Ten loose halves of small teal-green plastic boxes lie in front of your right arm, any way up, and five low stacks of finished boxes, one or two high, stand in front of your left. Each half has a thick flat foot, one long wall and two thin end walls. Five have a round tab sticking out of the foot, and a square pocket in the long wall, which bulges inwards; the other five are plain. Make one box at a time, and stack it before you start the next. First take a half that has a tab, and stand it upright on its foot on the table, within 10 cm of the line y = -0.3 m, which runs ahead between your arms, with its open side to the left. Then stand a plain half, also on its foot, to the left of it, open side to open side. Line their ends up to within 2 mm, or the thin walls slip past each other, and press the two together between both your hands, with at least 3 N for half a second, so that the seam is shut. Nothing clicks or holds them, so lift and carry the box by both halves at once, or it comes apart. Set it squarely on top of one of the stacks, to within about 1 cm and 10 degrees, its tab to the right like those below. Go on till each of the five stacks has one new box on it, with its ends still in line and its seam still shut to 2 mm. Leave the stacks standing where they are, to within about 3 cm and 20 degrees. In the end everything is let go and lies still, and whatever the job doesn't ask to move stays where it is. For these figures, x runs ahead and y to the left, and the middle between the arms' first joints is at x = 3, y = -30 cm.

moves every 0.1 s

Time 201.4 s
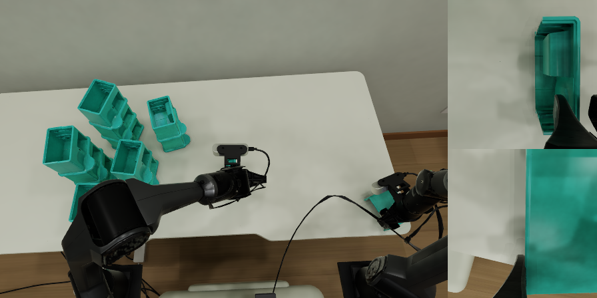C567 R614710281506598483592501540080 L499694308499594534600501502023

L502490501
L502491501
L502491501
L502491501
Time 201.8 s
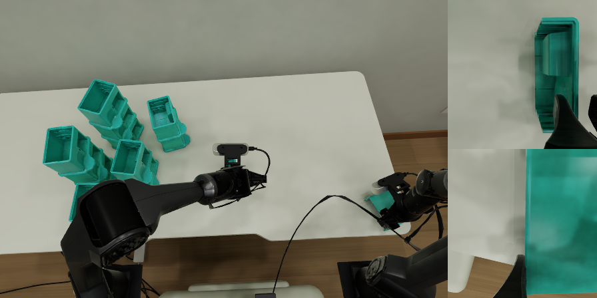C567 R614710281506598483592501540080 L500693308499594534600501502023

L502493501
L502496501
hold
hold
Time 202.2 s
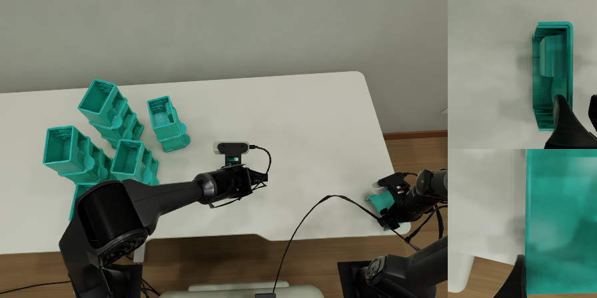C567 R614710281506598483592501540080 L500692308499594534600500502023

hold
hold
R500491501 L501496501497493496507
R500483502 L503491502495486491507
R494467505503501499490 L505481505489474482500
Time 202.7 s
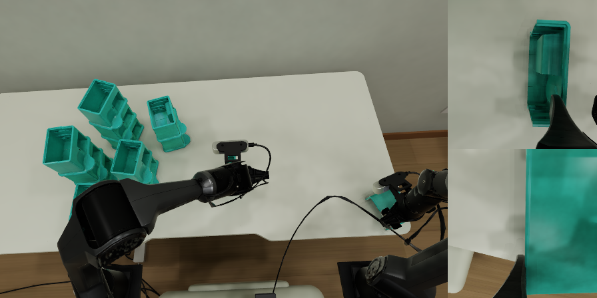C567 R615707281507599485591499541080 L501690308502595531599495510030

R487456508506502499490 L507474508485464475500
R465457518519504499490 L510469509481458470500
R445463527530504499490 L511467510478455469500
R429470535540504503490 L511466510476456468500
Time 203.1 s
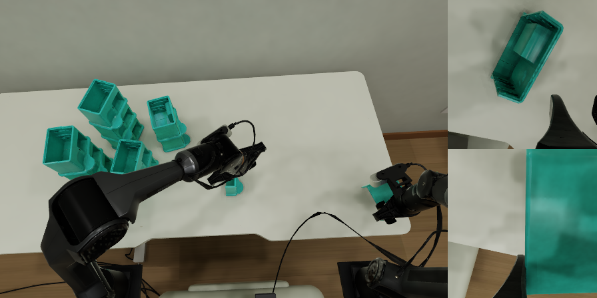C567 R603694286510599507592489537080 L505680311522596517578472556030

R424472542545504506490 L512465509474457468500
R423471546545503512490 L513464509473458468500
R423469546543503517490 L514463510472459468500
R423468545537502521490 L514462511470460467500
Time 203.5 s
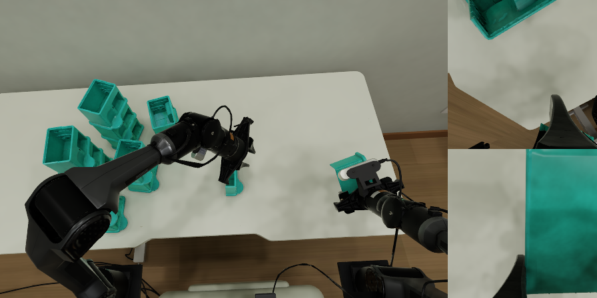C567 R577687299499586551594484530080 L509668314549587507532474591030

R422466544533502524490 L514460512468462467500
R421465544529502527490 L514460513467464467500
R422467542526504527490 L513460512466465467500
R422467543524507529490 L509468510471472473500
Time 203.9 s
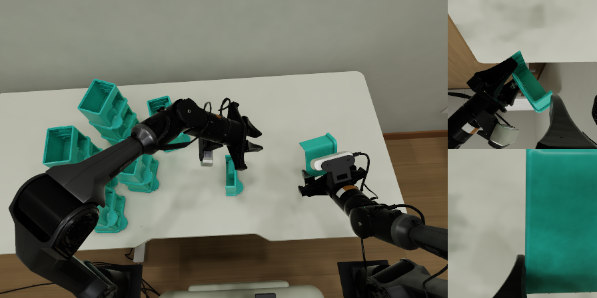C567 R555680309480567572596498528080 L514656318573568507491500600030

R421464545524508529490 L506477508476479479500
R436469536520508525490 L502490505485487489500
R450474527516507521490 L499498502491493495500
R472483516510505513490 L497503501495497499500
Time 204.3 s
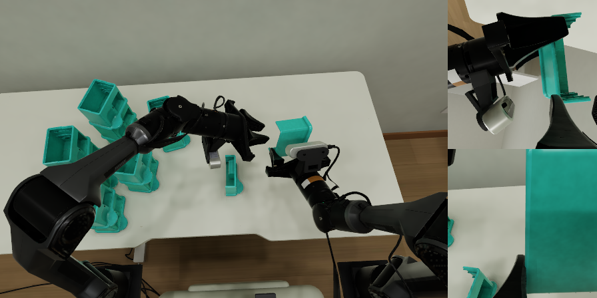C567 R532671321471541586595519523080 L516649320583555509476520595030

R485489509506503507490 L496505501497498500500
R493493505503502503490 L496505500497498500500
R494494504502501502490 L497505500497498500500
R494494504 L497504500
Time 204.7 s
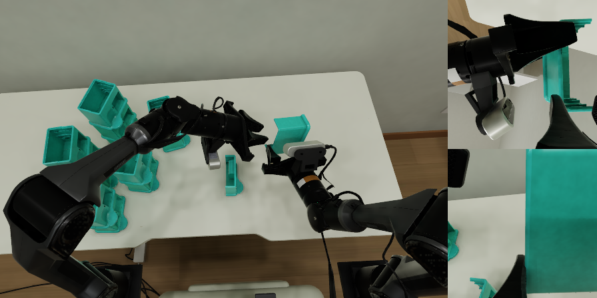C567 R531671322472539588595521521080 L516650320583555509475522594030

R494494504 L498502501
R496495503
R498497502
hold
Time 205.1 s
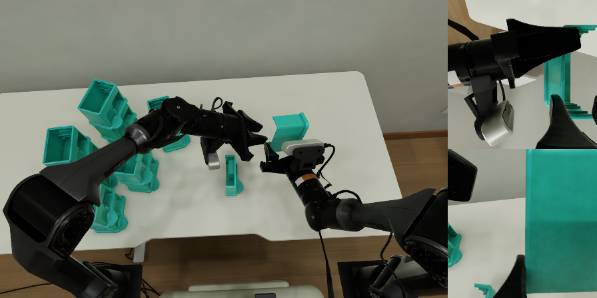C567 R530669323471537588595523521080 L515650320583555509474523594030

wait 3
L506501501
L512502501501500499500
L522506502501501498500
L530509505
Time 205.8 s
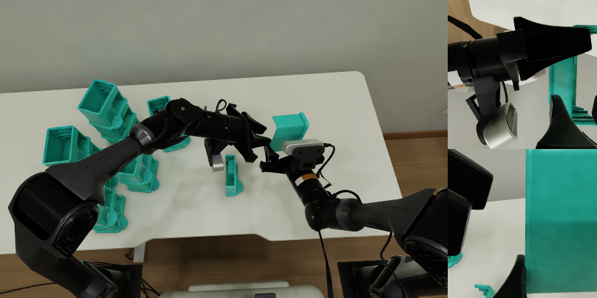C567 R530669323471537588595522521080 L519651319584554508475525594030

L531510506
L528511506
L520508506
L515506505
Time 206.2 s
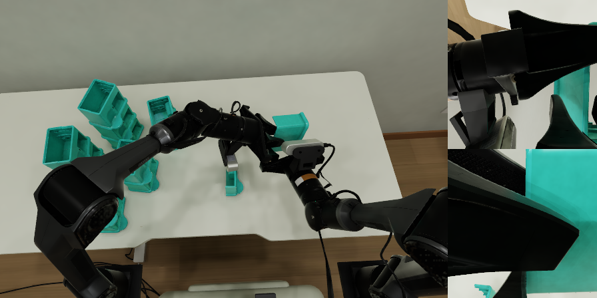C567 R530669323471537588595522521080 L526655321584554508475525594030

L510503504502500499490
L508501503503500499490
L506500503503500499475
L505500502502500500479
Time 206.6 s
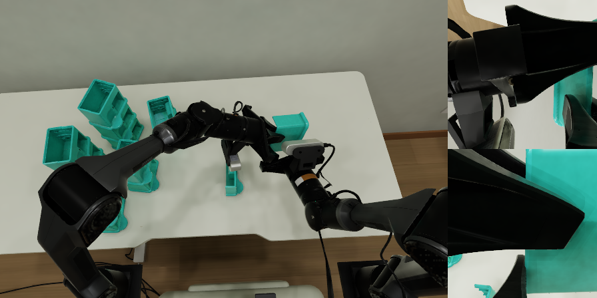C567 R530669323471537588595522521080 L527655321584553509475524594005

L504501502502500500493
L504501501
L504501501
L504501500
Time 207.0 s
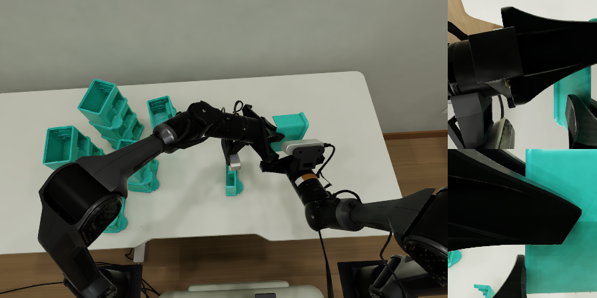C567 R530669323472537588595522521080 L528656322584553509475523594002

L503500500
L503500499
L502500499
L502500499
L502500499
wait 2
R498500499
R499499498500499500515
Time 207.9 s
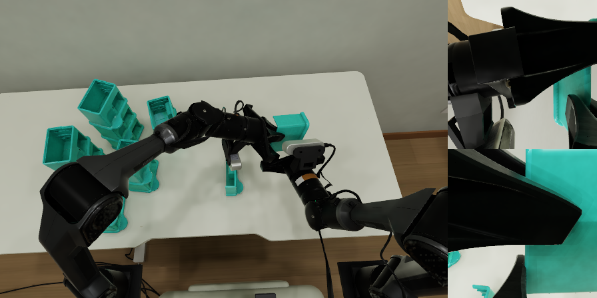C567 R530669323472537589595522521080 L528656322584553509475523594002

R499499497500499500515
R502493484500499500512 L501500499
R507488473 L496499501501501501498
R509486461500497498500 L485503500509506507498
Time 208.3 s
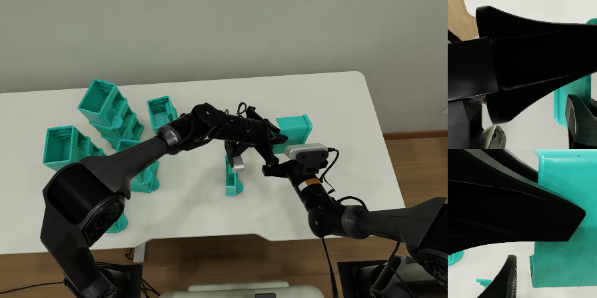C567 R531667318472537589595522521094 L529656320584553508476523594002

R509488456501494496500 L476508499517512513498
R498505468501484489460 L462514497528520522498
R491522482501477484460 L451519494535526528498
R481536493499470483460 L444521491537532531498
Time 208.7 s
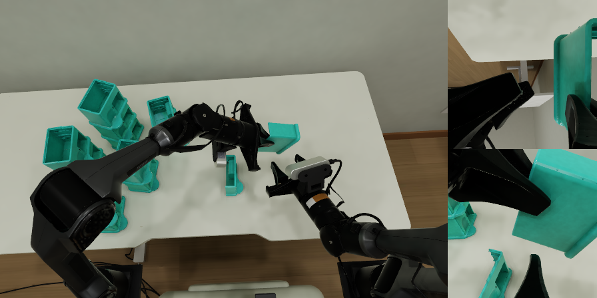C567 R529667309460538583591511539054 L520660319572568509496491600002

R474545496497465484460 L442522490536534533498
R472548497494463489465 L442522490534536534498
R469545498493462493482 L443522490532538536498
R468542499493459497495 L444521489530540537498
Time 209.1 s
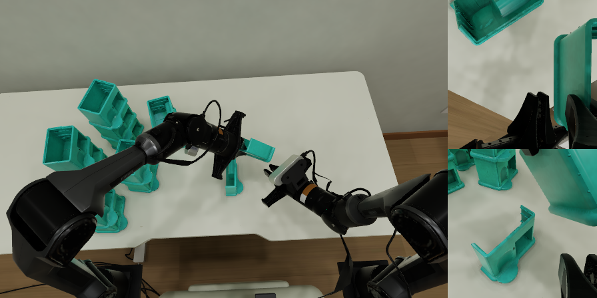C567 R520683309435549559568502573013 L503667316548586514542463583002

R469541498494457499500 L444520489528541537498
R473542496497453499500 L444519490526542537498
R476543494500450498500 L445519491524542538498
R483535494502457498500 L447518492521542538498
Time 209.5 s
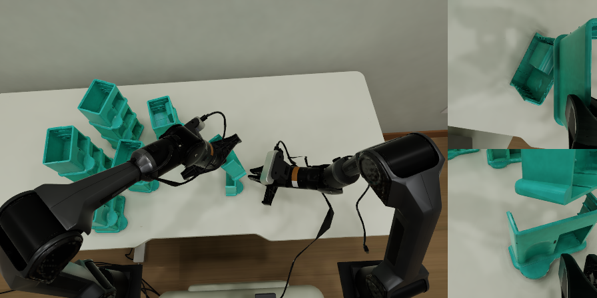C567 R510696310415550517521503598013 L488673312521595523586471542002

R489527495503465498500 L448518493519541538498
R497516496501480498500 L461521496514533530498
R501508498500492499500 L473525498510524523498
R503503499 L489531500506514513498
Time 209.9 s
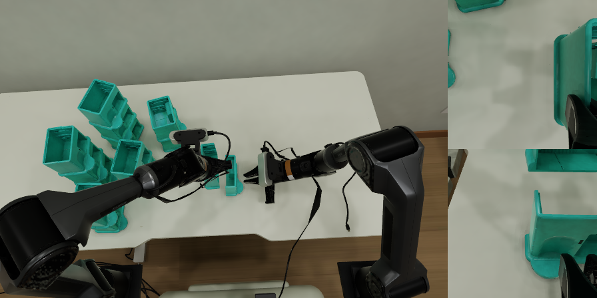C567 R507701309414551497496499600013 L478680309502595532600496507002

R504502500 L499537501503507507498
R504502501 L504540501501503504498
R504502501 L505540501
R503502501 L503533501
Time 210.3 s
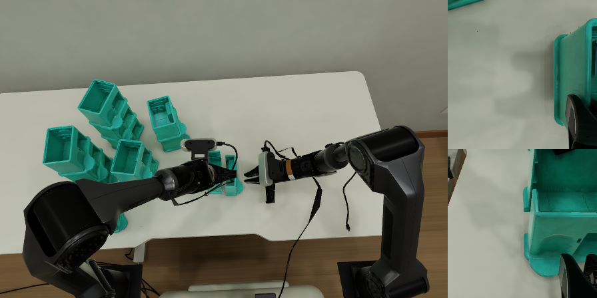C567 R507701309414551498497500600013 L481693310500594533600499503002

R502502500 L500525500
L497514500
L495507500
L493503500
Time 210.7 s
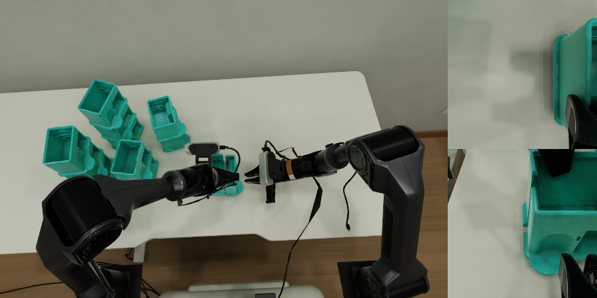C567 R508702309414551498497500600013 L482697310500594533600499503002

L492503500
L492502500
L492502500
L494502500
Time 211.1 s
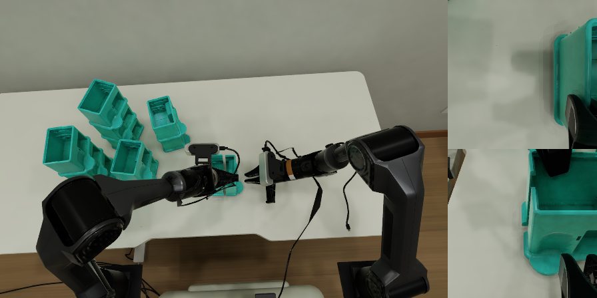C567 R508702309414551498497500600013 L481697309499594534600500502002

L495501501
L496500501
L498500501
hold
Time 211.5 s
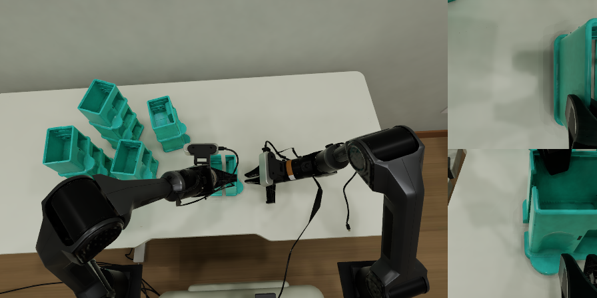C567 R508702309414551498497500600013 L480698310499594534600501502002

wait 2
L501502501
L503504501
L506505502
L509506502
L511503502
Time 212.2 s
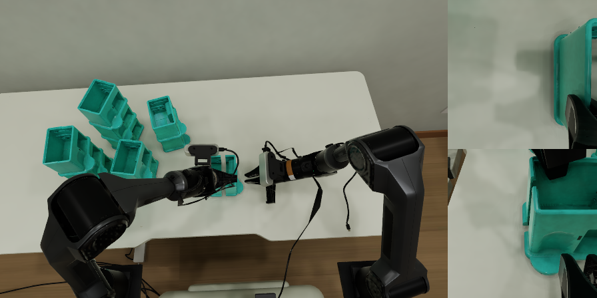C567 R508702309414551498497500600013 L481700310497594533600502503002

L513500502
L510500501
L508500501
L506499500
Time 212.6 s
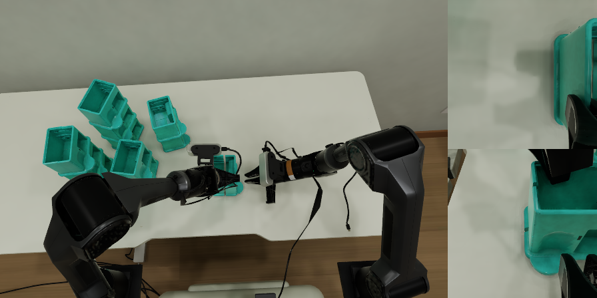C567 R508702309414551497497500600013 L482700310498594533600501502002

L506499500
L506499500
L506499501
L504499501
L502500500
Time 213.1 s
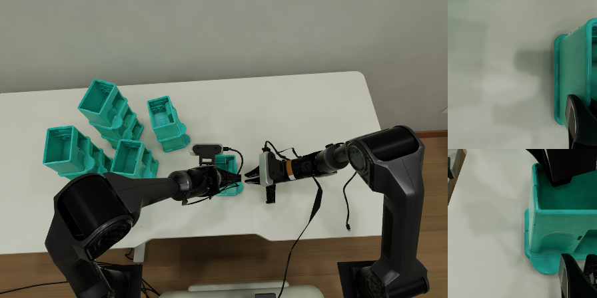C567 R508702309414551497497500600013 L483700310499594534600501502002

L501500500
hold
R495500500 L501500500500500499514
R489500500 L500500500500500499508
R487500501
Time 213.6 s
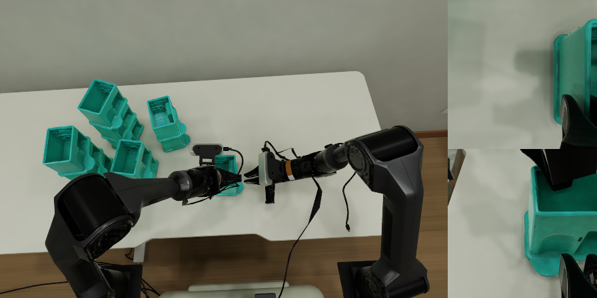C567 R507702308414551498498501600013 L483700310499594534600501502011

R485499501
R487499503 L501500500
R489499504 L502500500
R490500504 L504500500
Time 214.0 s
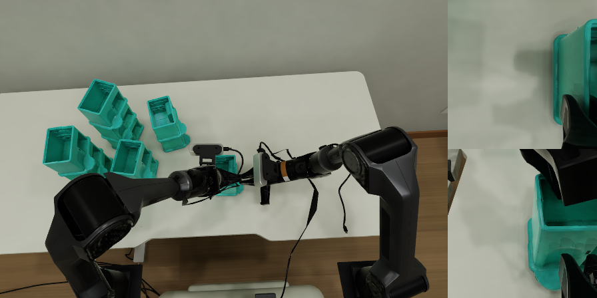C567 R504702308414551497498502600013 L484700310499594534600501502010

R490500504 L506500500
R490500504 L506500500
R491499504 L505500499
R492499504 L505500499
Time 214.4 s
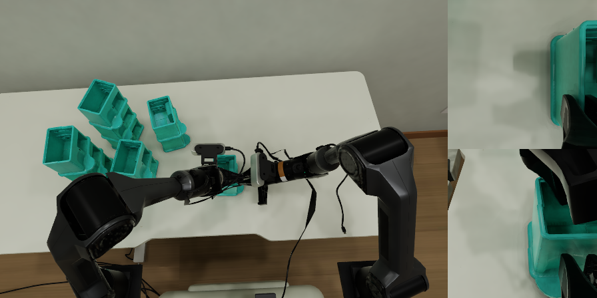C567 R502702308414551497498502600013 L485700310499594534600501502010

R493499504 L505500499
R493498503 L505500499
R493498503 L505500499
R493498503 L505500499
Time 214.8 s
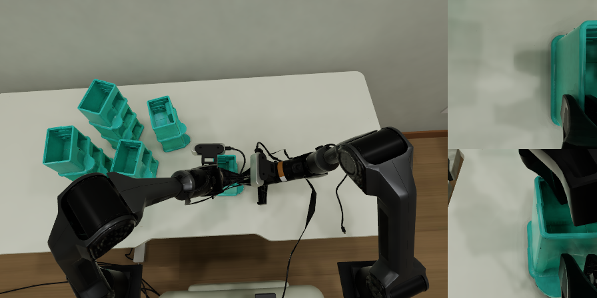C567 R502703308414552498499502600013 L485700310498594534600501502010

R493497503 L505500499
R494497502 L505500499
R495497502 L506500499
R496497501 L507500499
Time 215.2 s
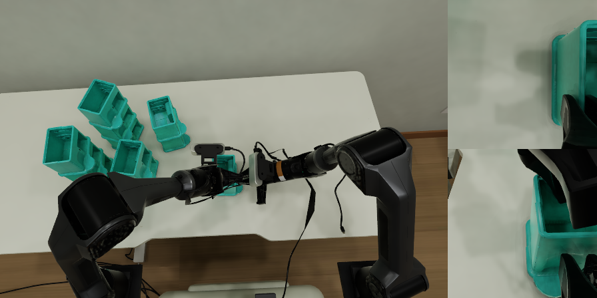C567 R502703309415552498498501600013 L484700310496594534600503503010

R496497501 L507500499
R496497501 L507500499
R496497501 L507500499
R498497501 L503500499
R499497501 L499500499
R500497501 L498500499
R501497501 L497500499
R502497501 L496499499
R503497501 L495499499
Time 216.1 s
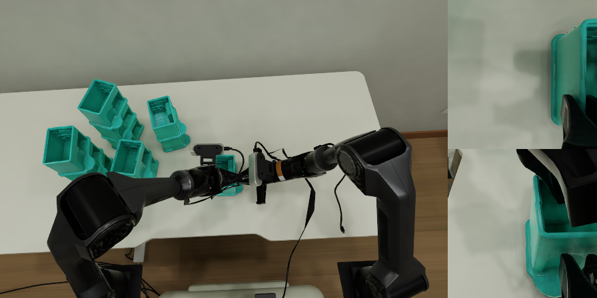C567 R501703309415553498498501600013 L484700310498594533600501503010

R504497501 L494499499
R505497501 L493499500
R509496501 L494496500500501501530
R514496500 L493493500500501501530
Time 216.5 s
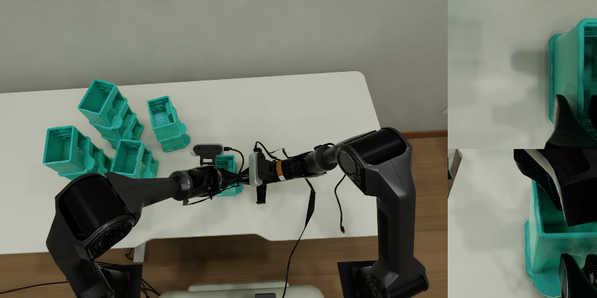C567 R502702309415552498498501600013 L484700310500594533600499502030

R531492500 L492480500500500501516
R548488499 L491467501
R557485497 L496470503503499503540
R557484495 L501478506506499504540
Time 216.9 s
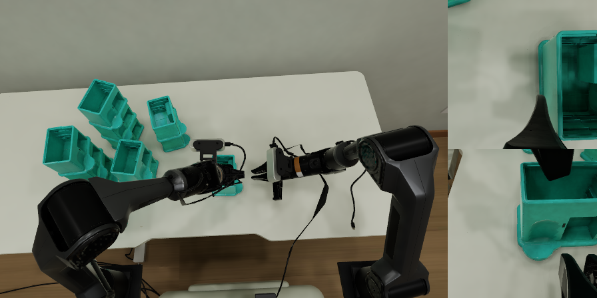C567 R515699311414551500500500600013 L487692310502594535600497501063

R538489493 L506488508508498504540
R520494492 L508492510510498503521
R508498491 L507497511510498503508
R505498492 L505499511510498504500
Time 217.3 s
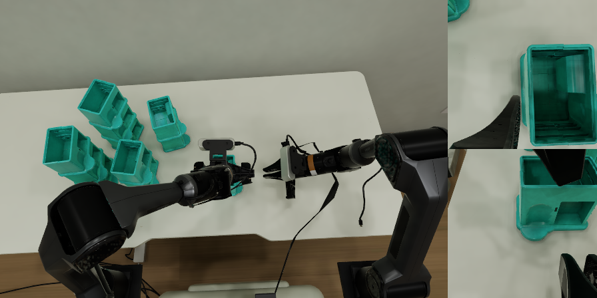C567 R521697311414551499499499600013 L493689312503590544600497501093

R505498493 L499499509507498504500
R504499495 L493499507504498504500
R503499498 L489499506502498504500
R502500499 L488499505501498504500
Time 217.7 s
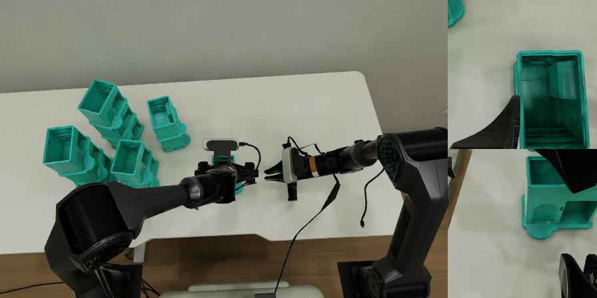C567 R522697309414551498498500600013 L495689313503588547600497500093

L488499505501498504500
L488500505501498504500
L490500505501498504500
L492500503
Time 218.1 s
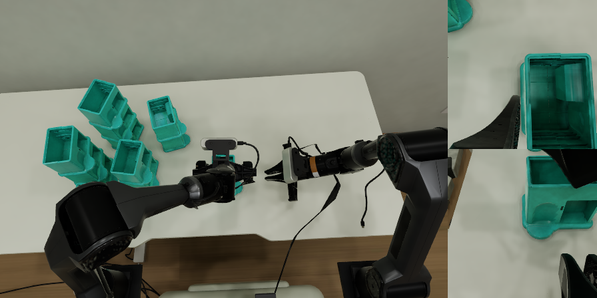C567 R522697309414551498498501600013 L493689314500588548600500502093

L496500502
L498500501
hold
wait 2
L500509500501500500500
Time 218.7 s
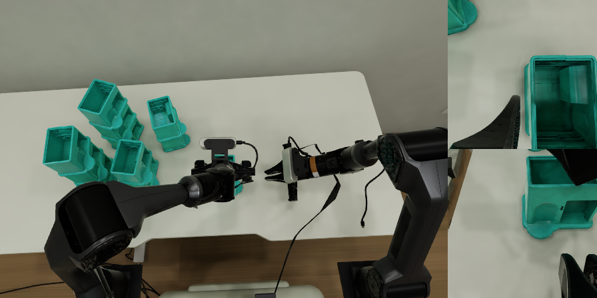C567 R522697309414551498498501600013 L492689314498587548600501503093

L500519500502499500500
L500528500
L500534497
L502528496
